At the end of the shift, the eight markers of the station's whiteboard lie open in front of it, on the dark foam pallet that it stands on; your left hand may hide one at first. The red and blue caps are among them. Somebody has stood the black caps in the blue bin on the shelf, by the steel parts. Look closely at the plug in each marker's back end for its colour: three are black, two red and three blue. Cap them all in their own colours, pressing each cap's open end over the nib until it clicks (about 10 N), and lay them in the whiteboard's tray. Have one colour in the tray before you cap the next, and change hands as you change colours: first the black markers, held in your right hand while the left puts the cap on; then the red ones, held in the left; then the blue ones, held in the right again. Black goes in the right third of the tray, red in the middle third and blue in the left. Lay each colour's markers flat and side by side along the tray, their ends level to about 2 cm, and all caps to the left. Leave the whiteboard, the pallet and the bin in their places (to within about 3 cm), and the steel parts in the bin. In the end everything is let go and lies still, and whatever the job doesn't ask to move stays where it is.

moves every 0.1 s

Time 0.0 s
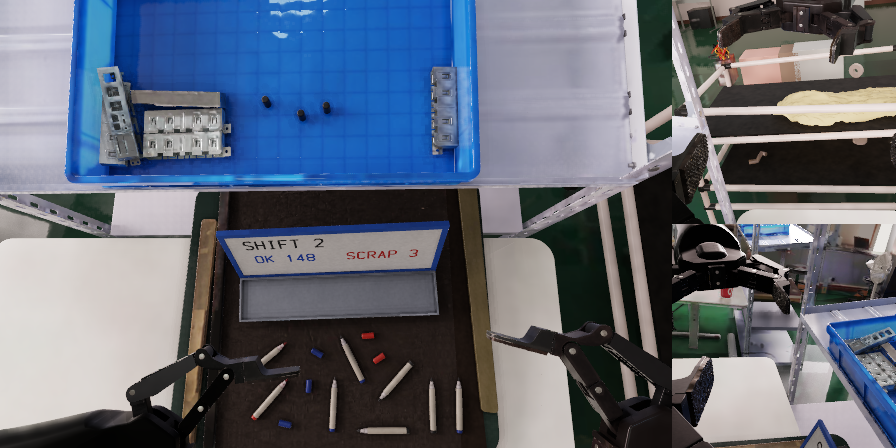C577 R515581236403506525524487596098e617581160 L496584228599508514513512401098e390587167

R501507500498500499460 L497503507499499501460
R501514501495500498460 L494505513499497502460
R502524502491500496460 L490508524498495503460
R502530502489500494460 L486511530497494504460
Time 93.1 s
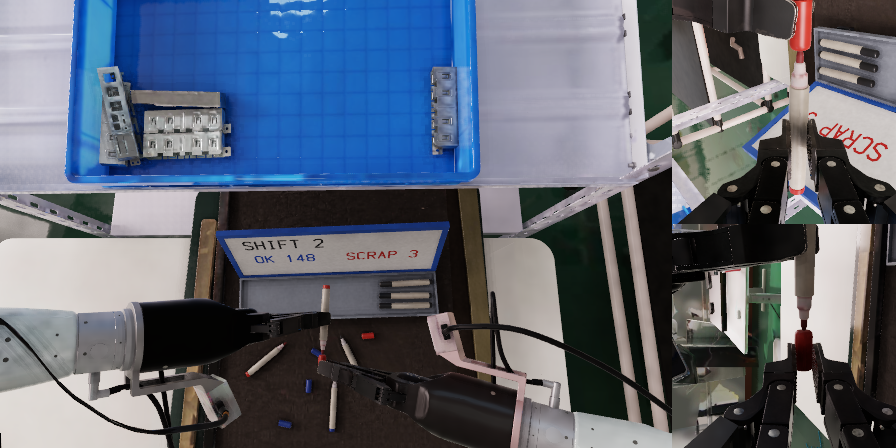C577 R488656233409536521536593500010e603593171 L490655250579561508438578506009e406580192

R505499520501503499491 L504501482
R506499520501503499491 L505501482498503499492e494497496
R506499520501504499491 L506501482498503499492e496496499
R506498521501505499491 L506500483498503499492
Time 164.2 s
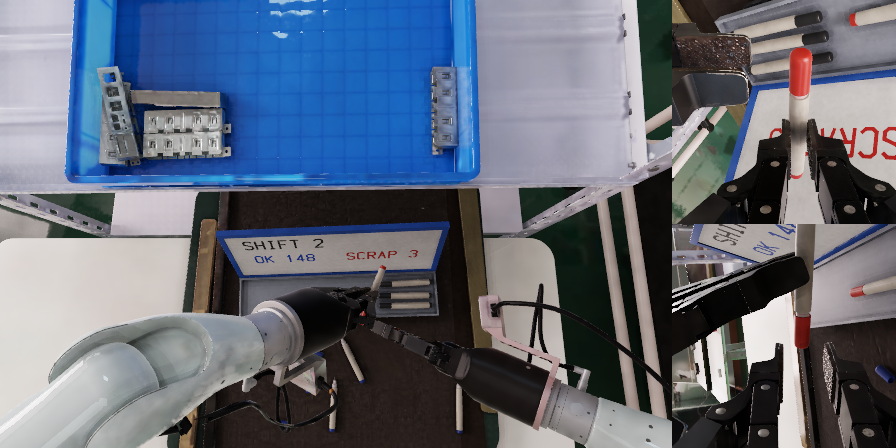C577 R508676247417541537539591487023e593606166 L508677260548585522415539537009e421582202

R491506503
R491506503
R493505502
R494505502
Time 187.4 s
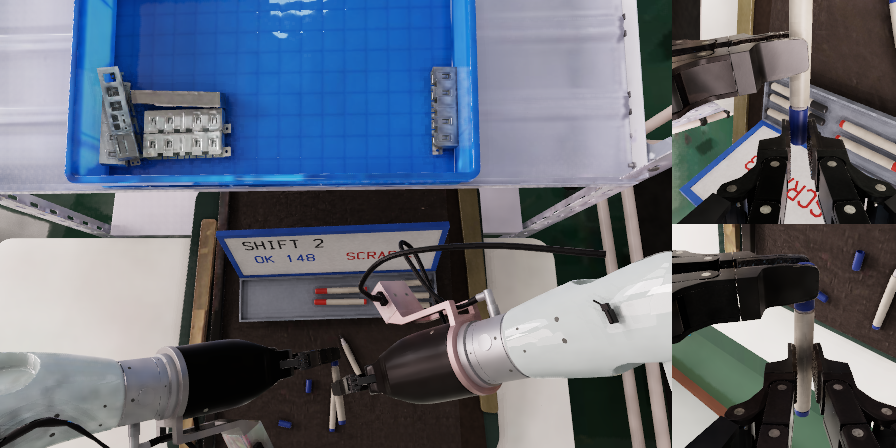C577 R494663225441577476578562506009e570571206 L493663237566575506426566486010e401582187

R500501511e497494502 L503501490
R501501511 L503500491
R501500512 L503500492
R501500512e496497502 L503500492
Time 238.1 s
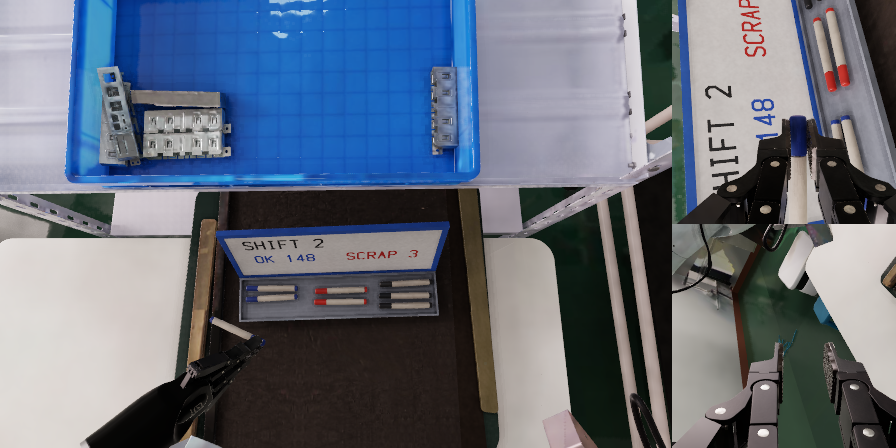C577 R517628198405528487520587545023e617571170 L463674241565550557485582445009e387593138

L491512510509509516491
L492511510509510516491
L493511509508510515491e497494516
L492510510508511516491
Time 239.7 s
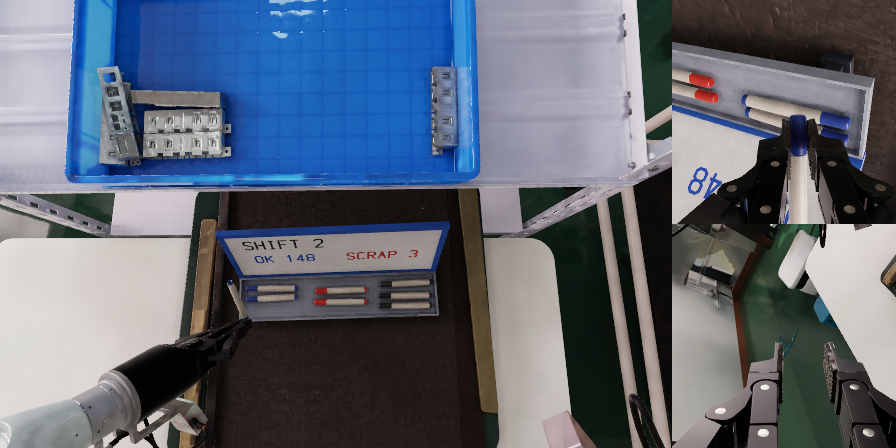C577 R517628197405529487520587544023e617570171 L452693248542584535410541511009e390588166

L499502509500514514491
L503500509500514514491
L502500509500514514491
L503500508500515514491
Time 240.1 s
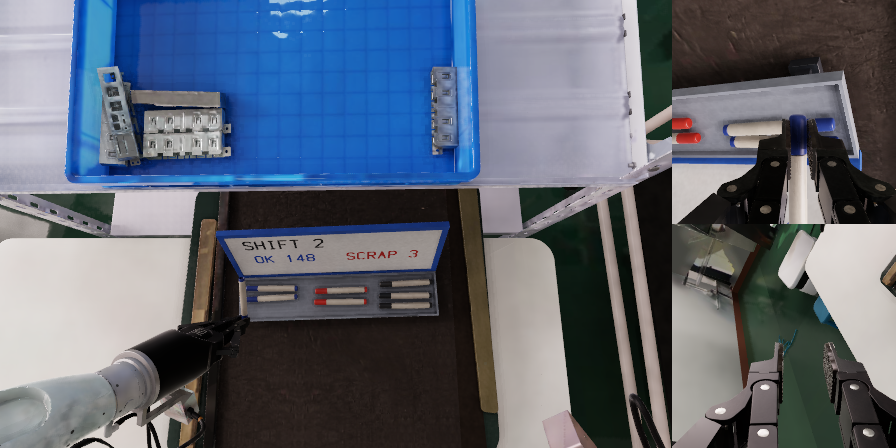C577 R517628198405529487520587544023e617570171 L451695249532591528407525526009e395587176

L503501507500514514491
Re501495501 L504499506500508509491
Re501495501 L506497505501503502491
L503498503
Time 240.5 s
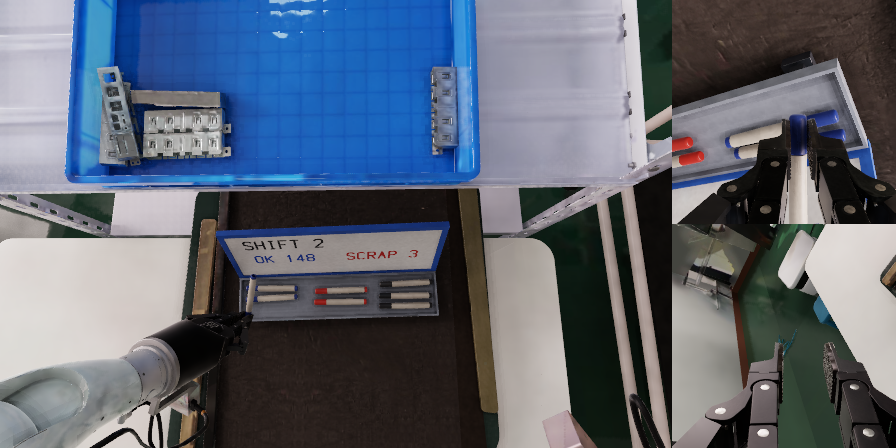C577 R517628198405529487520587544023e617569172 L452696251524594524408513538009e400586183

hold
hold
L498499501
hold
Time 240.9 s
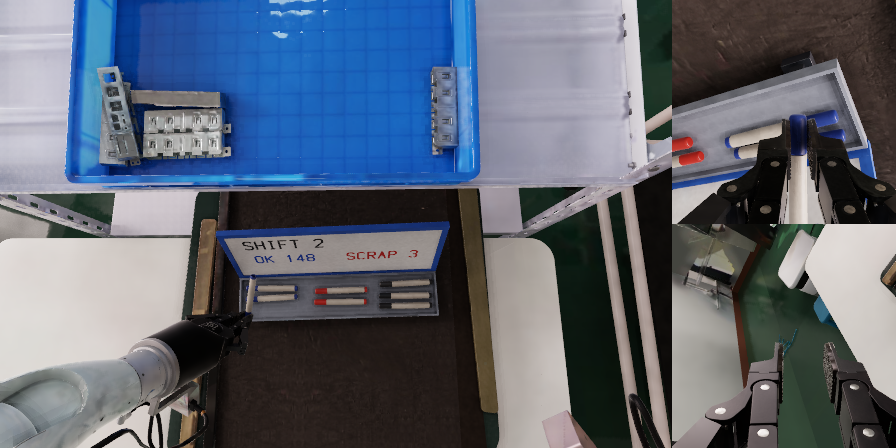C577 R517629197405529487520587544023e617569172 L452696251524594524408513538009e400586183

hold
hold
hold
R499500500 L499501501500506507491
L498503502499512513491
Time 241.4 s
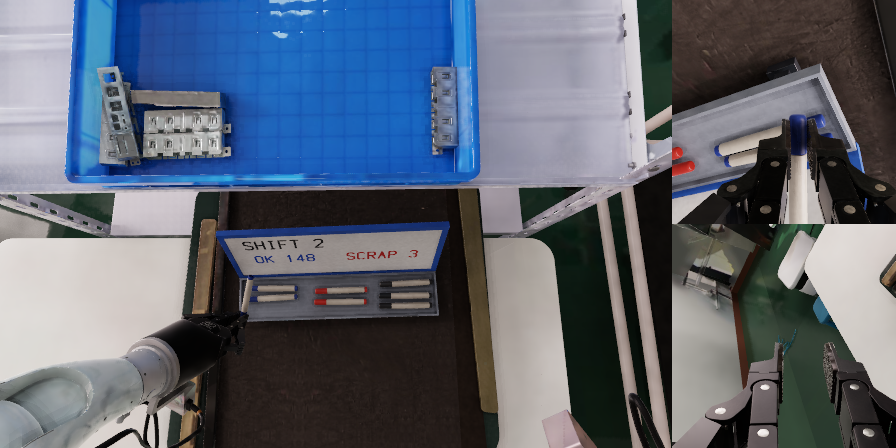C577 R517629198405529487520587544023e617569172 L449697251518596523410507542009e402586185

L505503503500515514491
L506503505501515513491
L505504502500516513491
L505503502500516513491
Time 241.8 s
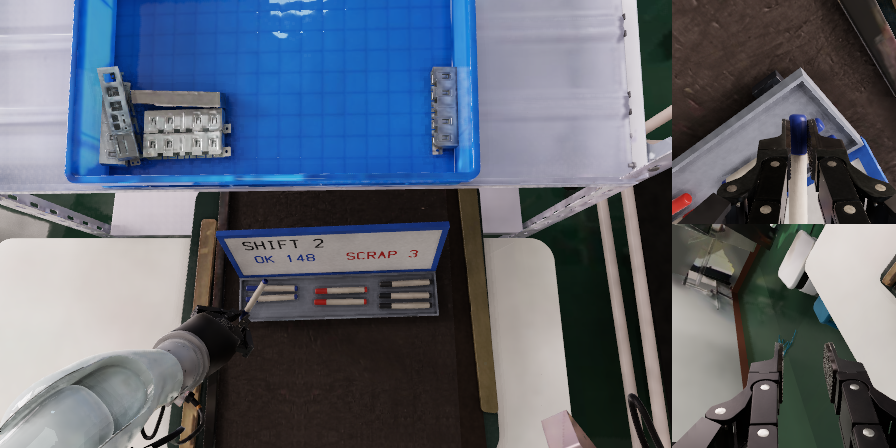C577 R516628198405529487520587544023e617569172 L449698251506597521419492558009e410586192

L504503503501516512491
L504503502500517512491
L504503500500518511491
L504502502500518510491
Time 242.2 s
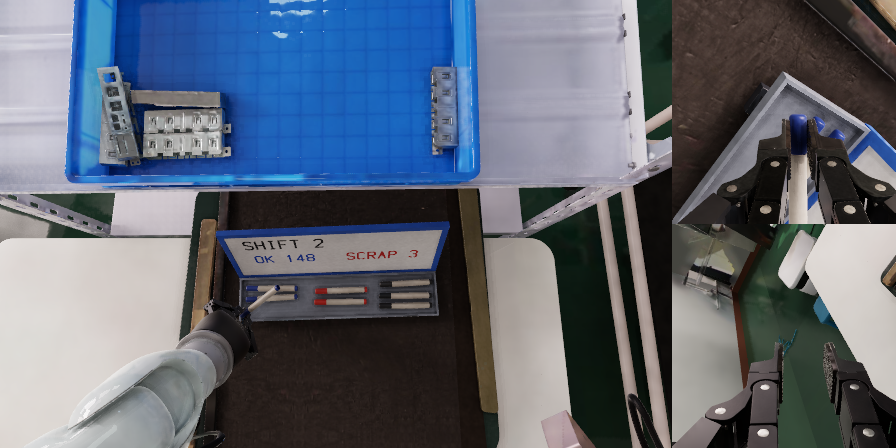C577 R516628197405529487520587544023e617569172 L449700252493597523440478577009e418586198

L503502501500518510491
L503502502499517510491
L502502501499518509491
L502501502499518509491
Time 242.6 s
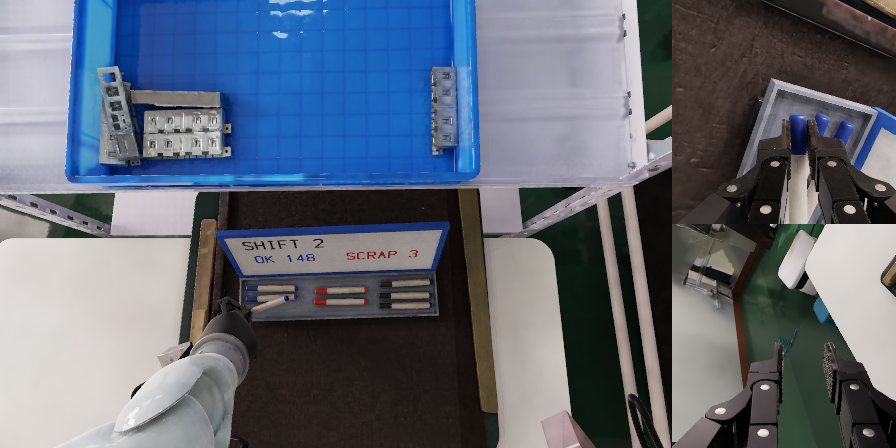C577 R516628197405529487520587544023e617569172 L449701252486596525466472590009e423586200

Re502495499 L501502501498518509491
Re502495500 L503502501497518509491
L501503502495515508491
L501504503494514508491e520492512
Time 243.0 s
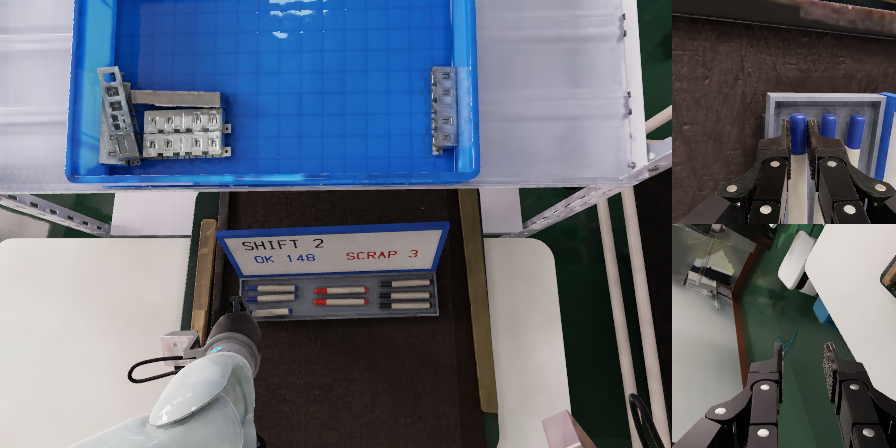C577 R516628198405529488520587544023e617568172 L449702252480595523492475597009e428585203

L502505504497507504491
L503504505
L501506503
L499507501
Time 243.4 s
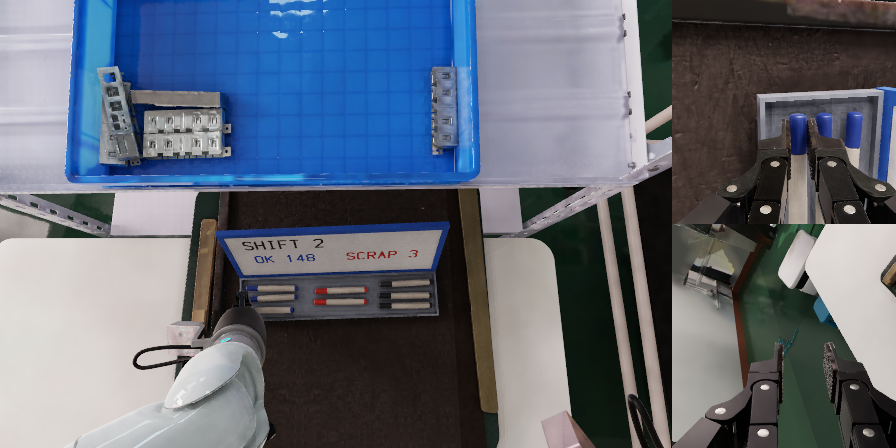C577 R516629197405529487520587544023e617568172 L450704254479595523496476597009e432584204

L500506500
L500505499
L500504499
L500502499
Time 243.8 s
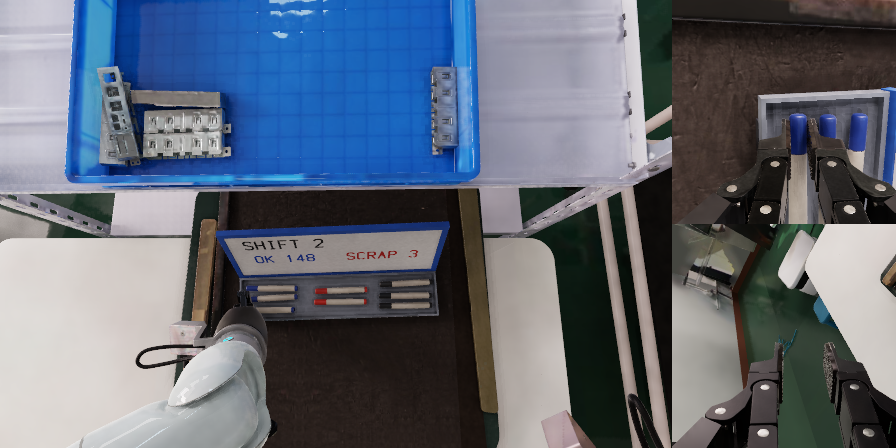C577 R516628197405529487520587544023e617568172 L450705254479595522496476597009e432585204

hold
hold
L500501500500501501514
L499501500500501501509
L500500499500500500507
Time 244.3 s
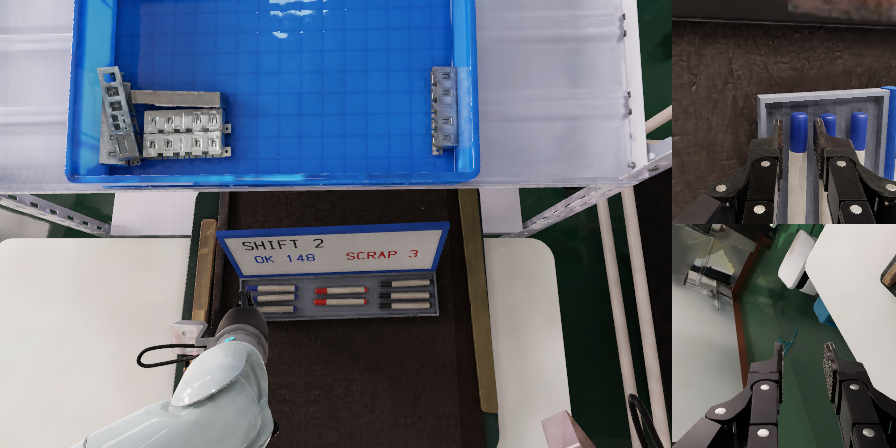C577 R516628197405529487520587544023e617568172 L450705254479595523497476597017e433585204

hold
L500494498
L500488497
L499472496499501497500
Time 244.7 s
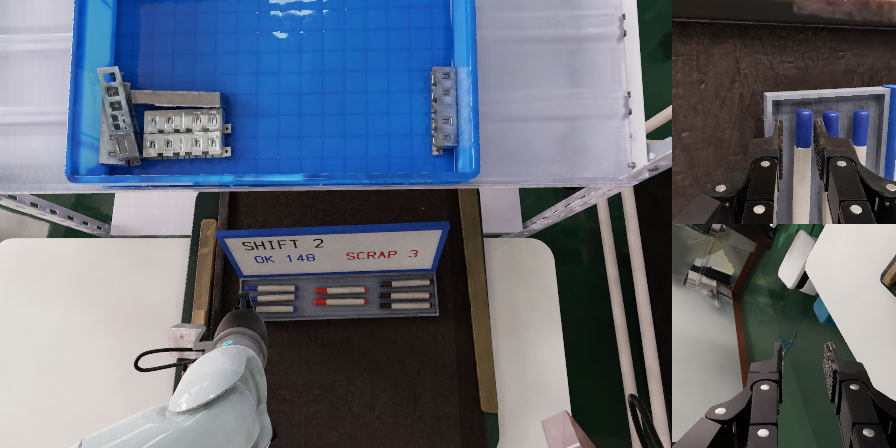C577 R516628197405529487520587544023e617568172 L450702252480596522497477597018e430583204

L498460495498501495500
L485455507499500493500
L477457516499501491500
L471460520501499494500
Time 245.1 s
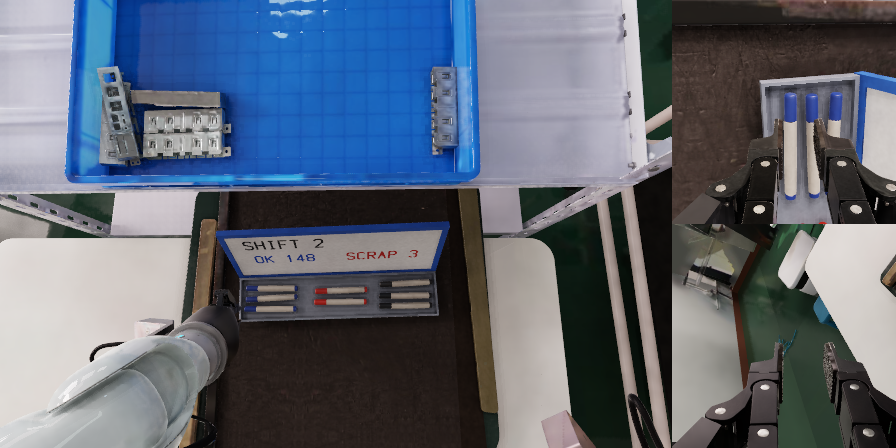C577 R516628197405529487520587544023e617568172 L447687253490598518498481598018e418573204

L471462519502498497500
L482474512
L488483509502498500500
L495493504
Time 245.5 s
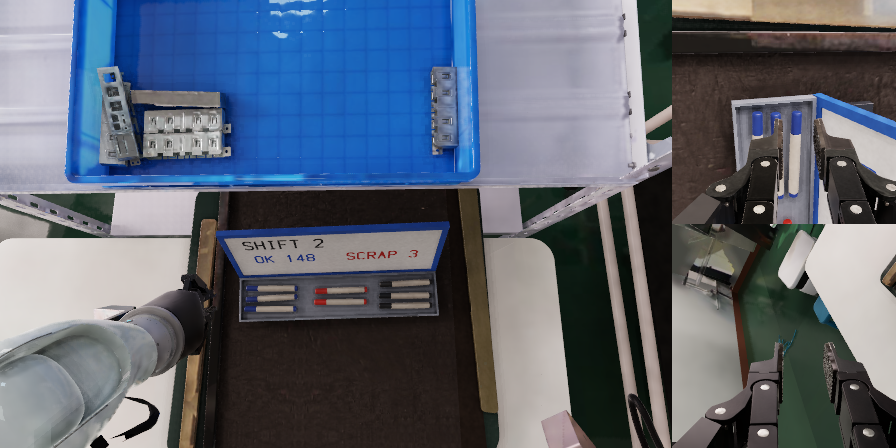C577 R516628197405529487520587544023e617568172 L440679257491598520497480598018e413567202

L499497502e497493500
Le497494500
L500497502
L501498502
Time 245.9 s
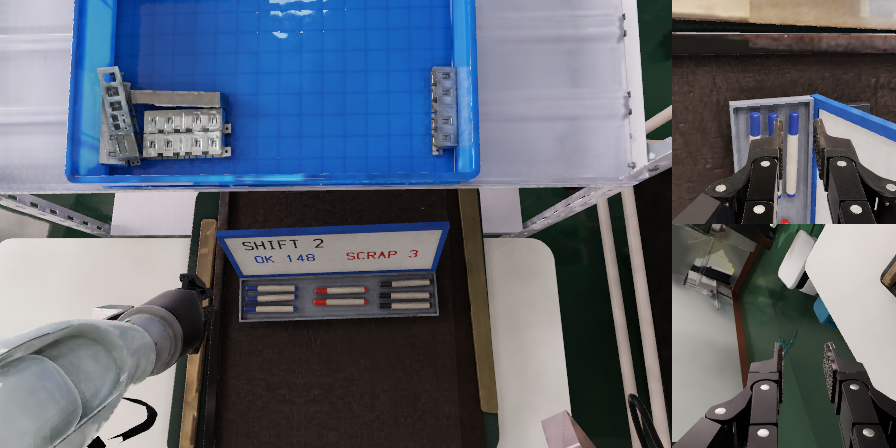C577 R516628197405529487520587544023e617568172 L440678257491598520497480598018e412565203

hold
hold
hold
hold
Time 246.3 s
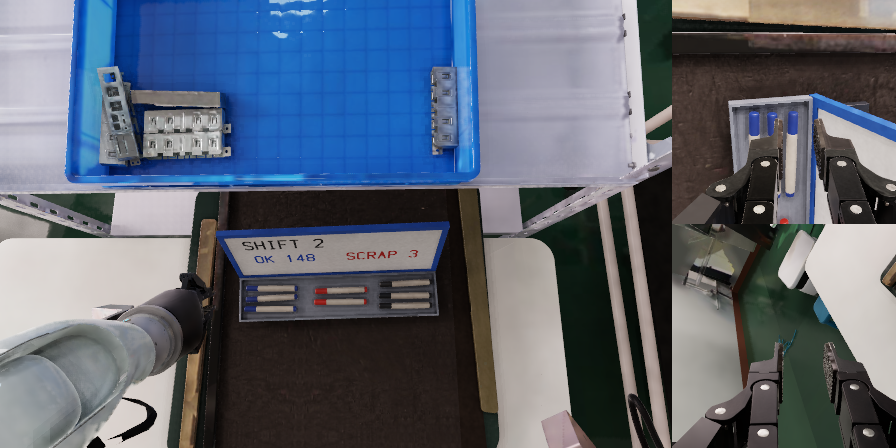C577 R516628198405529487520587544023e617568172 L440678258491598520496479598018e412565203

hold
hold
hold
hold
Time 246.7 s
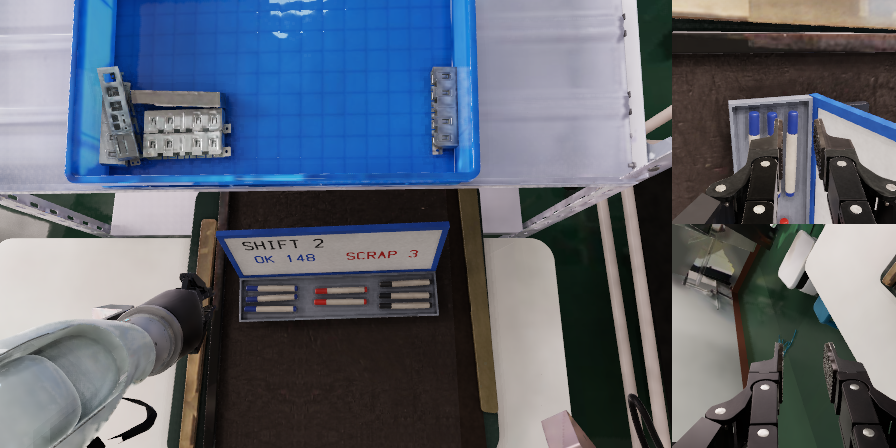C577 R516628198405529487520587544023e617568172 L440678258491598520496479598018e412565203

hold
hold
hold
hold
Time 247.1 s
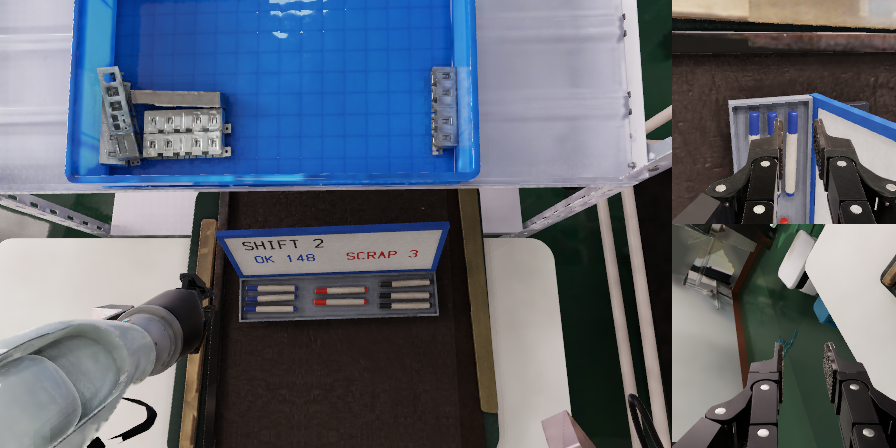C577 R516628198405529487520587544023e617568172 L440678258491598520496479598018e412565203

done
